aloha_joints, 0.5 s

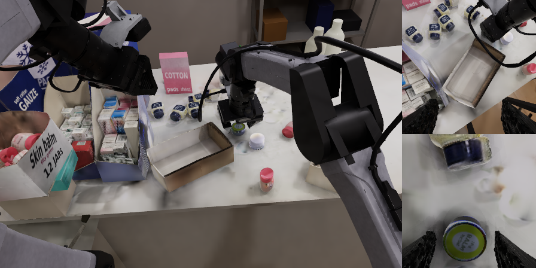R joints 30 147 128 -57 3 8, 479 43 22, 24 8 -97, 37 -93 1, 59. L joints 7 75 81 -66 20 20, 310 211 268, 50 -29 -82, -36 -93 11, 61. Camera -89 0 549, 70 19 -69, 17 -98 -9
[0.116, 1.310, 1.414, -1.152, 0.348, 0.352, 0.65, 0.528, 2.558, 2.242, -1.001, 0.047, 0.141, 0.62]

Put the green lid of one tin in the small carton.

[0.116, 1.310, 1.414, -1.152, 0.348, 0.352, 0.64, 0.527, 2.551, 2.232, -0.985, 0.047, 0.137, 0.61]
